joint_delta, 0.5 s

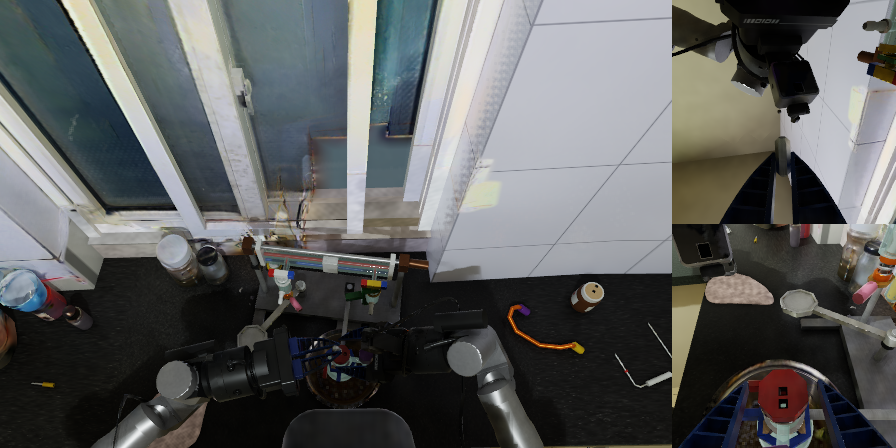R joints -15 -33 9 -113 -83 75 -148, 322 -26 162, 10 86 -49, 99 -11 0, 55. L joints -9 55 -24 -127 141 32 -2, 290 -7 332, 20 -98 9, 98 20 -5, 11. Camera 45 -24 1316, 45 1 -89, -1 -100 -2

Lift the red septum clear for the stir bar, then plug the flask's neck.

R499500508502502495501460 L500500500500500500500489
